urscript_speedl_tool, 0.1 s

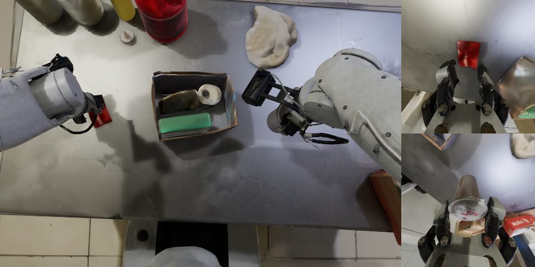R 221 661 101, -1 100 -1, 52 1 86, 82. L -280 796 139, -4 100 8, 91 0 40, 45. Camera 861, 2 100 9, 100 -2 0

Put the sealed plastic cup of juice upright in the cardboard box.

speedl(in_tool([0.142, -0.032, -0.036, -0.07, 0.04, -0.70]), a=5) # right
rq_move(169) # right
speedl(in_tool([0.000, 0.000, 0.000, 0.00, 0.00, 0.00]), a=5) # left
rq_move(157) # left
